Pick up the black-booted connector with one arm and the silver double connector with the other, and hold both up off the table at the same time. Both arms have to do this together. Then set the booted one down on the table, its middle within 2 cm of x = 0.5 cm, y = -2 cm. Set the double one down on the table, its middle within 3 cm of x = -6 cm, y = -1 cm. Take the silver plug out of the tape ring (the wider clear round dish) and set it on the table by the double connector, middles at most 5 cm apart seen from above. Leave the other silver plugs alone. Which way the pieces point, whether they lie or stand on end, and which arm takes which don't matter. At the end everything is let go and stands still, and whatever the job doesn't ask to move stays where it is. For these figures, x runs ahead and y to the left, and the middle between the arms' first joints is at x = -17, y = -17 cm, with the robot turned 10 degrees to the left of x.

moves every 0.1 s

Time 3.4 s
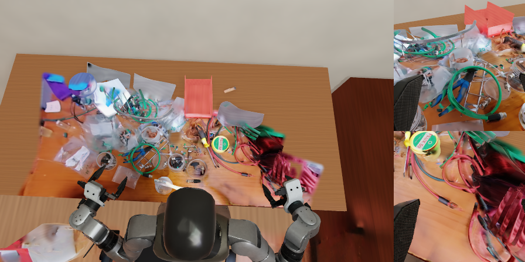C572 R568720278470561573594504535083e565713212 L433718287541522588591498458082e442728222

R495502503499497499500 L505497503498503501500
R490505507499494498500 L511494507496506502500
R479510512497488496500 L523490514492513504500
R471513516497483494500 L532488518489518505500e460475511
R462517518496478492500 L539491522485522507500e454467522
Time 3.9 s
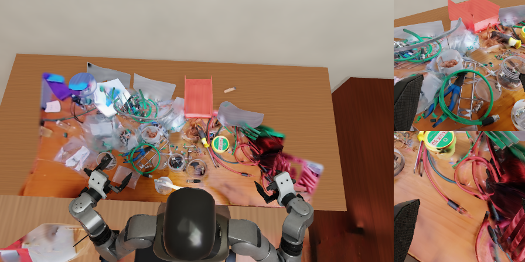C572 R560723283461565566587502550083e568713217 L441714292553534578583500444082e433723227

R456521518496475491500 L544495523483524508500
R451523514496473490500 L545502525484524509500
R449524511497473490500 L543510524484523510500
R447524506498473490490 L541519524484523511490
R446525502498473489490e509492539 L540525524484523513490
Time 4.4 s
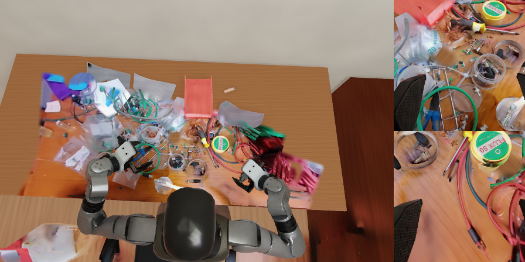C572 R539732291450574545560492580077e573712232 L461715303569558544555499416075e421708249

R443526495498473489480e505493543 L540535523485523515482
R440526489498473490484 L539542523486523516487
R440526482499474490477 L536552524489523518481
R442528477499474489483 L532560524490523520486
R448528474500477489474 L528562523494521520478
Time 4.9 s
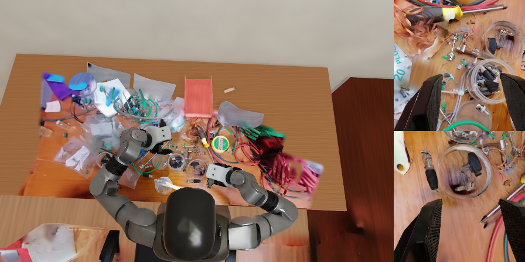C572 R512741288446581525522485596041e570713253 L482733313563577506520492402044e430704273

R453527474501479490481 L523559524497519519484
R467527478501485492490 L514549519500514515492
R478526485502489493500 L507538517502510511500
R490524492502494496500e495499506 L500526514503505506500
R493519496503496499500e501497503 L500518512504502503500
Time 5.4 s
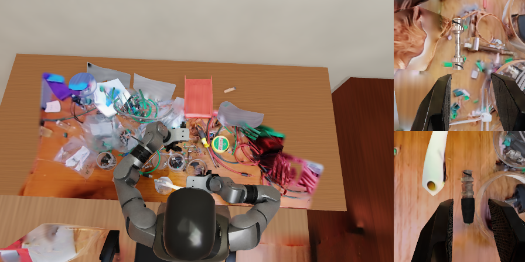C572 R500752281451586516502483599027e561718263 L488755317550586492503489401033e444708282

R496510497 L499507510504500501500
R495502498 L501500508503500500500
R497498500 L501494507503501500500
R497497501 L501493507503501500500
R497497501 L502493507504501500500
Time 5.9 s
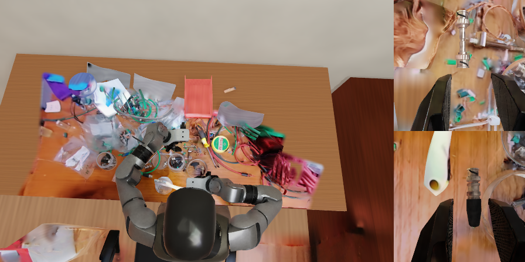C572 R500755280451586516502483599027e562717263 L488757317549587493503490401032e445709282

R497497501 L502493507504500500500
R497497501 L502493506
R498498500 L501494505
R498498500 L500497503
L500499502
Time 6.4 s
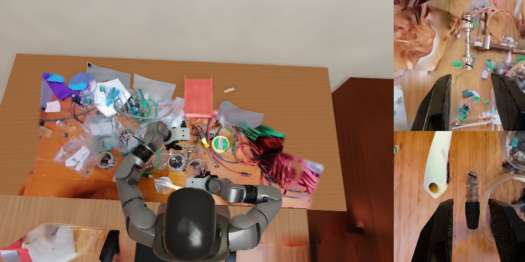C572 R499754280450585516501482598027e561717263 L489756319549587495502493400032e446709282

hold
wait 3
R497502500502501497500 L502503500
R494504500505502495500 L505506500
R494507500504502494500 L506507500
R499509502503502494500 L505508499
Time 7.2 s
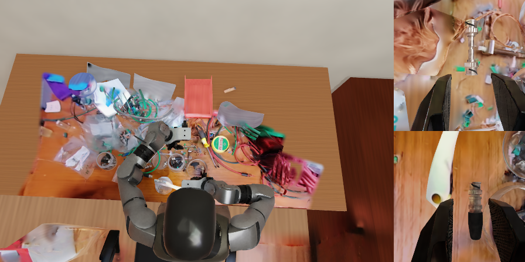C572 R496755279453586519501479598027e556720265 L490757319549587496503494400032e447710282

R500509504502502496500 L504509498
R499510504 L504510497
R498510504e500496504 L504511497
R496509503e501496504 L503511497
R495509499 L503511496
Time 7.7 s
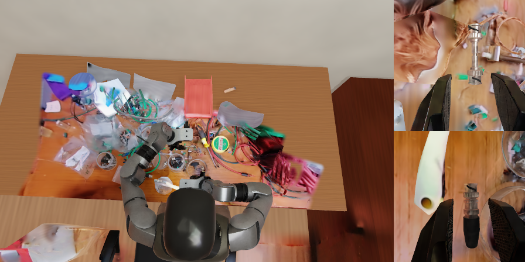C572 R495758281456587522502477597027e554720266 L492760320550587496503494400032e449711282

R495509500 L503511496
R495508501 L504511496
R495508502 L504511496
R497505503 L502509496
R498503502 L500506497
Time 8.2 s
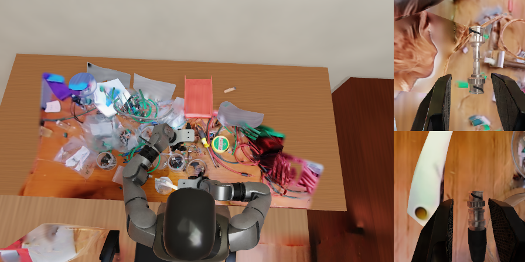C572 R494761281456587521502478598027e554720267 L493762319550587496503494400032e450712282

R499501502 L500504497
L501504496
L501503496
L501503496
L501503497
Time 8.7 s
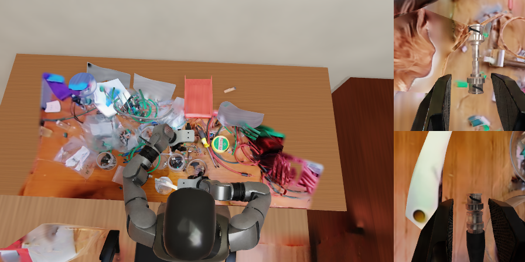C572 R493761282455587521502477597027e553720267 L493763319549587496503494400032e450712282

L501502498
L500502498
L500501498
L500502498
L500501499
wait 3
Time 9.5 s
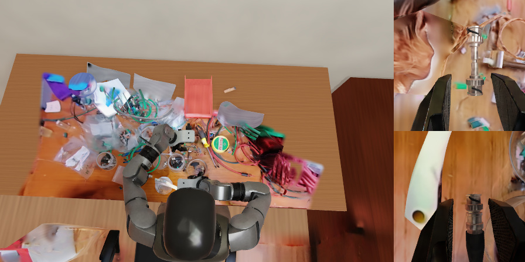C572 R493761282455587521502477597027e553720267 L493763319549587496502494400032e450712282

R501501500500500500479 L499501499499500500474
R501501499500500500479 L499501499499500500474
R501500500500500500490 L500501499499500500487
R500499500500500500493 L499500499499500500493
R500499500500500500493 L499500499499500500493
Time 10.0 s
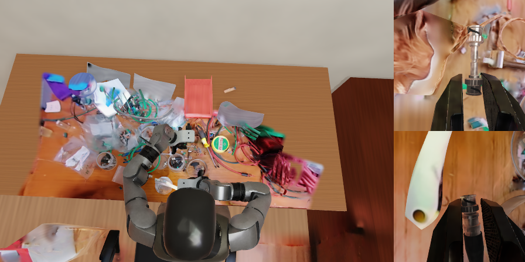C572 R493762282456587521501478597014e553720267 L493763319549587495502493400014e450712282

R501500500500500500493 L499501499500500500493
R500493500 L500494500
R500487500 L500488501
R498476499 L500477501
R496469499 L501467504
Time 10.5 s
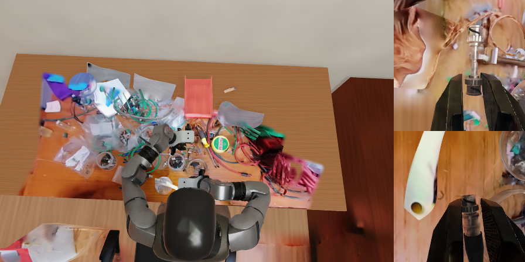C572 R494757282457588522502477597014e553720268 L492760317547588493503491400014e449711282

R497470499 L503464505
R499475499 L505468505502501498490
R499485496 L504478504
R499494494497500501490 L504486504502500498490
R498498497 L503490504502500497490
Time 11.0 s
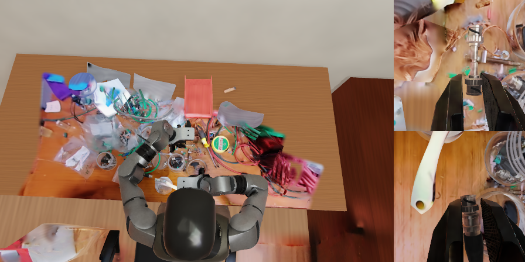C572 R494749282456587522502476597014e551716272 L492753317547588493502491400014e448708283

R498498499 L503491505503500497490
R498499500 L503491505503500498490
R498499500 L503492505502500498490
R497498500 L502493504
R498499499 L501496503
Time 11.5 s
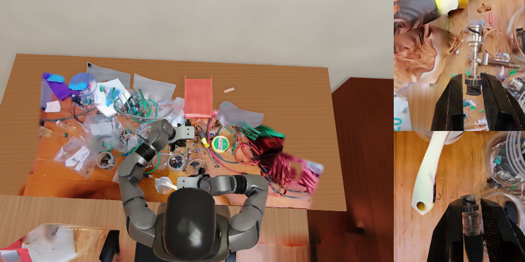C572 R494749282456587522502477597014e551716273 L493751318548587494503492400014e447708283

L501498501
hold
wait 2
L494495497501502500490
L488492493501503500490
L478486484502506500490
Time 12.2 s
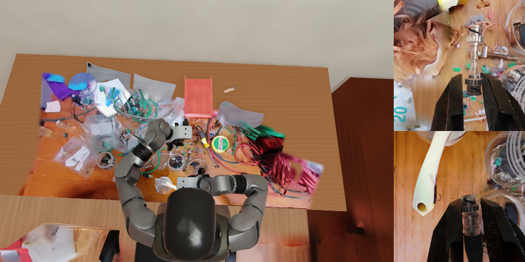C572 R493749282456587522502477597014e551716273 L489749318548588495501494400014e443706282

Re504490505 L472484477501508499490
Re505488507 L462480471502511499490
R500502497 L459478467503514498490e459479470
R498502495 L455480465504515498490e460475464
L456484463503516497490
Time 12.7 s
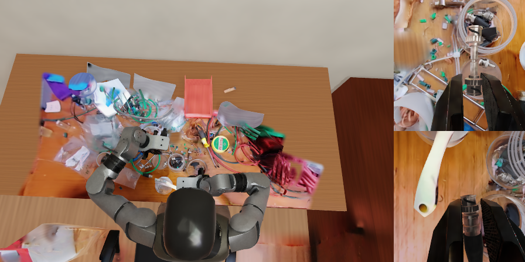C572 R493749282455587521502477597014e551713275 L468741306546588492486499401014e426698270

R495496503499500499490e496487511 L457492462502516496490
R490492505498501498490e488483516 L454492465504516496490
R477488506493502498490 L452497467504515496490
R468486505490504497490 L450501469505514497490
R458489512488505495490 L455505472504513497490
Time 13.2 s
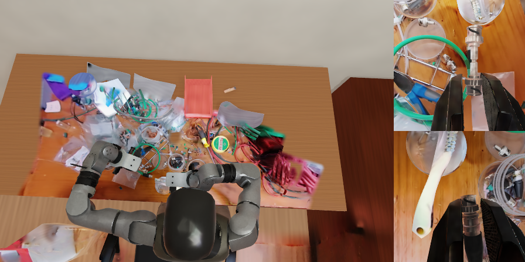C572 R483744284457589516502483599014e540707281 L446740290547587485464503407014e418690255

R453494516486506494490e447468515 L459507476504511497490
R455506518487507494490e453470508 L469507483503507498490
R460517520490508495490 L475506486502504499490
R471522515493506497490 L486504491
R480520516497505498490 L492503495e500495501
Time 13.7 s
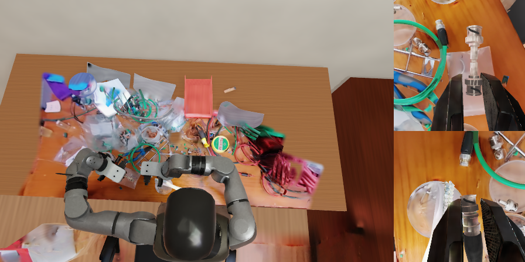C572 R465749288464593501506501600014e521699284 L435742284548586484454509412014e418690252

R490518513499503499490 L496502497e501494502
R494517510 L496504494497498501490
R498513508 L495506491496497501490
R499511506 L496503495497498501490
R499508505 L497501498
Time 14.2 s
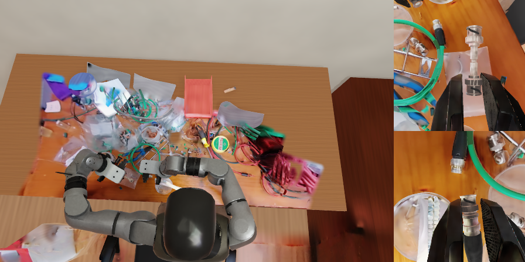C572 R463756290465594500507503600014e518701282 L435742284548586483455508411014e418689253

R499507505 L498500499
R499506505
R499507505
R499507504
R499507505
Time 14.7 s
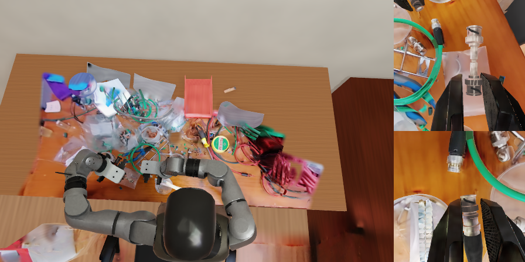C572 R463759290465594500508503600014e517702282 L435743283548586483455507411014e418689253

R499506504
R499507504
R499504504
R499501505
R499499505
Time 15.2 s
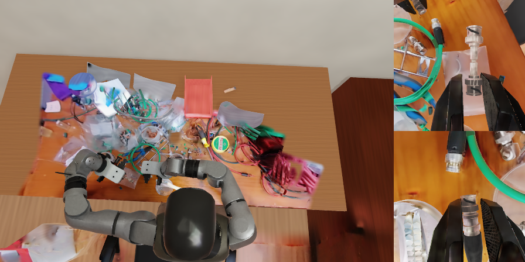C572 R463762290465594500508503600014e517704281 L435743283548586483455507411014e418689253

R499498504
R499498504
R499498504
R499498503
R500499502
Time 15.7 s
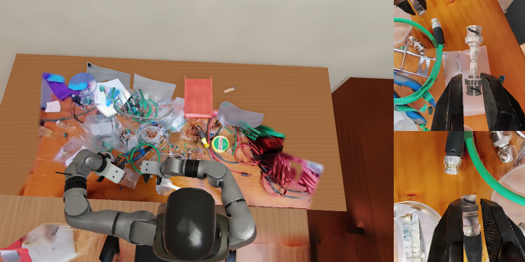C572 R463762291465594501508502600014e517703281 L435743283548586483455507411014e418689253

hold
hold
hold
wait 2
R500500500500500500514
R500500500500500500507
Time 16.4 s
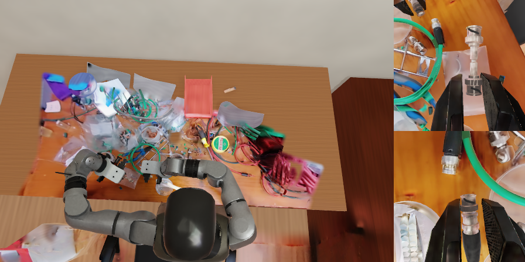C572 R463761291465594501508501600019e517703281 L435742283548586483455507411014e418689253

hold
hold
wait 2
R500494500
R500487500
R500479499
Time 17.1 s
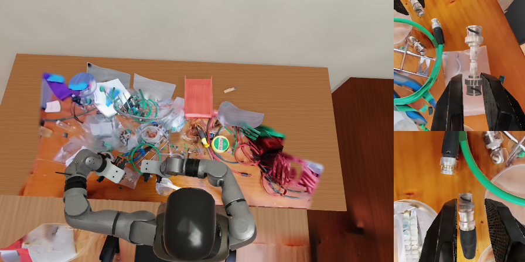C572 R463759292465594502507500600021e518702282 L435742283548586483455507411014e418689253

R499474498
R505465497498502501500
R512458497498502502500
R534465495499504506500
R550476492500505510500
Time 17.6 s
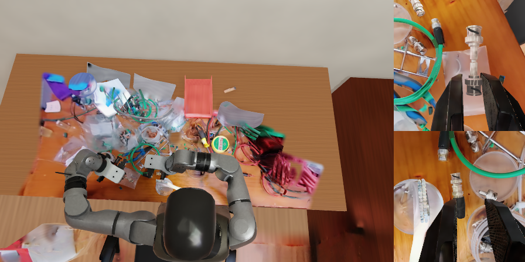C572 R472745293462592505514500599021e528698284 L435742283548586483455507411014e418689253

R562484489500506512500 L506502498501504500490
R560483486502505513500 L513504496502508499490
R560483486503505514500 L525510490503516499490
R558483485504505514500 L534513485503522498490
R557483486506505515500e574482433 L541516481503527498490
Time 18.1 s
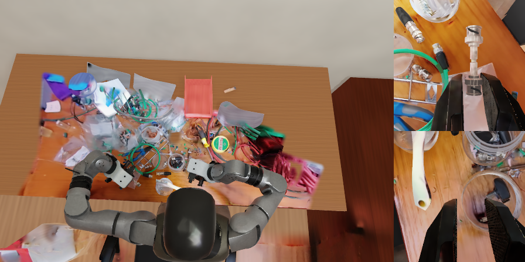C572 R504742287449585512528504596021e563702269 L443745280546586477440512421014e418689253

R556482487507506515500e564464416 L544517481504529497490
R549482488509504513500 L538519485504525497490
R539479491510501513500 L531520489504520498490
R525480497510499511500 L518521493503513499490e504515509
R514481503510498510500 L510521495502508500490
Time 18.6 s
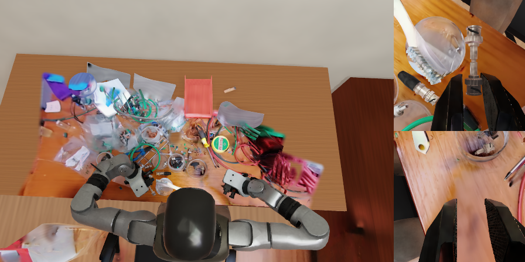C572 R527739279441578521538504593021e578678241 L457753274542585468420519443014e419696256

R501484508509498509500 L503515496500504501490
R500492505505500505500 L502509497
R500498501 L501503498
R502502498 L502502499
R502503498 L502502499
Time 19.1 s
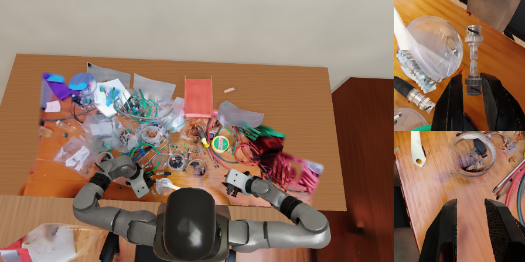C572 R527735281436572526536499593021e575670243 L457755274541585467419518444014e419697257

R502503498 L502502499
R503503498
R502502499
R501502499
R501501500
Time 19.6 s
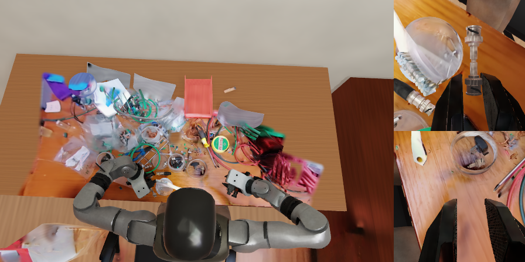C572 R527736280436573525537500593021e575671243 L457756273541585467418518445014e419698257

hold
hold
hold
hold
L500503500
L500507500
